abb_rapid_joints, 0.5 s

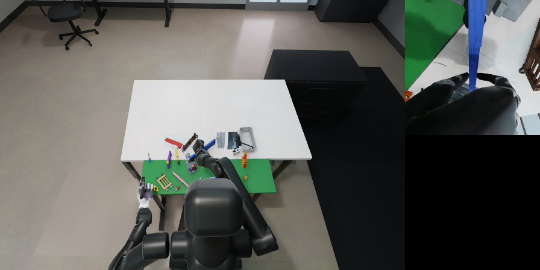R joints -102 8 152 36 42 25 -7, 589 8 61, 35 -37 -86, 76 65 3, 12, tips 3 95 165, 2 129 183, -10 96 122, -27 101 119, -48 106 117. L joints 13 41 -12 -33 -100 -24 28, 358 342 171, 71 -14 70, 70 29 -65, 19, tips -4 104 163, -3 145 171, 7 110 114, 24 113 115, 42 111 114. Camera -88 40 1249, 56 -3 -83, -4 -100 1
T_ROB_R: MoveAbsJ [-102.0,8.2,151.9,36.4,41.8,25.4,-6.6], vmax, fine, tool0;
T_ROB_R: g_MoveTo 11.8;
T_ROB_R: Set_thumb [2.5,95.4,164.7];
T_ROB_R: Set_index [1.5,129.0,183.4];
T_ROB_R: Set_middle [-10.4,95.9,121.6];
T_ROB_R: Set_ring [-27.3,101.2,119.3];
T_ROB_R: Set_little [-47.8,105.9,117.5];
T_ROB_L: MoveAbsJ [13.1,40.9,-12.3,-33.3,-99.6,-24.3,27.7], vmax, fine, tool0;
T_ROB_L: g_MoveTo 19.4;
T_ROB_L: Set_thumb [-4.4,104.1,163.0];
T_ROB_L: Set_index [-3.0,144.7,171.2];
T_ROB_L: Set_middle [6.6,109.7,114.2];
T_ROB_L: Set_ring [24.3,112.5,115.4];
T_ROB_L: Set_little [42.3,110.6,113.6];

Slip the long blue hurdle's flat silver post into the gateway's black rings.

T_ROB_R: MoveAbsJ [-101.9,8.3,151.8,36.3,41.9,25.6,-6.7], vmax, fine, tool0;
T_ROB_R: g_MoveTo 26.1;
T_ROB_R: Set_thumb [2.4,92.6,165.9];
T_ROB_R: Set_index [1.6,132.3,184.4];
T_ROB_L: g_MoveTo 24.6;
